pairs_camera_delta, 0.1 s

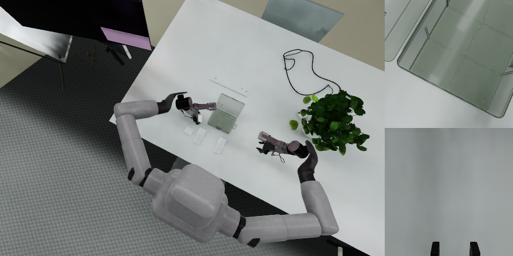R 405 107 1181, -42 1 91, 46 -86 21, 32. L 39 -70 1307, 35 26 90, 1 96 -29, 64. Camera 1271, 0 -24 -97

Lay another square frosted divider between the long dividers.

R: rotation rx=+0.0 ry=-0.1 rz=+0.0 grip=+1 | L: position x=+0 y=+0 z=+0 grip=+4
